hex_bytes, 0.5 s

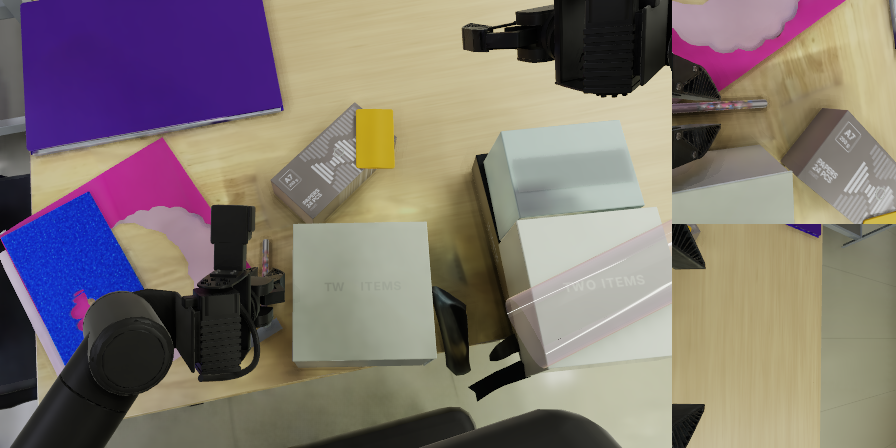R 228 628 492, -13 75 65, 98 -1 21, 108. L -106 830 205, 9 89 45, 100 -7 -6, 24. Camera 880, 0 94 33, 100 0 0

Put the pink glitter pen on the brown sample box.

8008008008008008000017E27FC8518347EF7DACB8
